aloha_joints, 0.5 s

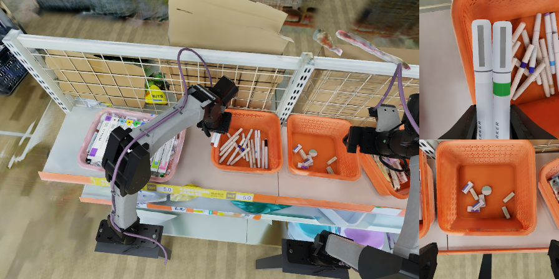R joints -14 74 90 -79 -7 -11, 271 -354 303, 46 1 -89, -1 -100 -2, 90. L joints -36 112 100 -60 0 -28, 357 48 163, 24 -18 -95, -17 -97 15, 26. Camera -85 47 909, 47 3 -88, 10 -99 2
[-0.631, 1.948, 1.744, -1.055, 0.002, -0.482, 0.29, -0.238, 1.290, 1.570, -1.384, -0.124, -0.190, 1.00]

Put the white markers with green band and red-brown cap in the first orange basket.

[-0.761, 2.213, 2.002, -1.083, -0.040, -0.635, 0.22, -0.238, 1.290, 1.570, -1.384, -0.124, -0.190, 1.00]
